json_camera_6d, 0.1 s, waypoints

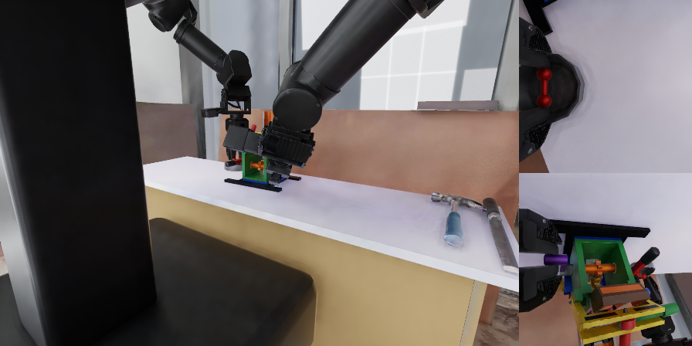R 49 -6 742, -2 21 98, 28 -94 20, 15. L -82 -40 998, -1 97 24, -55 -21 81, 51. Camera 231, 0 -97 -25
{"right": {"position": [0.049, -0.006, 0.742], "rotation": [-0.959, -0.279, 0.042, 0.282, -0.937, 0.205], "gripper": 0.015}, "left": {"position": [-0.082, -0.040, 0.998], "rotation": [-0.836, 0.128, -0.533, -0.549, -0.206, 0.810], "gripper": 0.051}}

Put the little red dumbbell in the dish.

{"right": {"position": [0.049, -0.006, 0.742], "rotation": [-0.958, -0.283, 0.041, 0.285, -0.935, 0.211], "gripper": 0.012}, "left": {"position": [-0.082, -0.041, 0.998], "rotation": [-0.830, 0.138, -0.540, -0.557, -0.208, 0.804], "gripper": 0.016}}
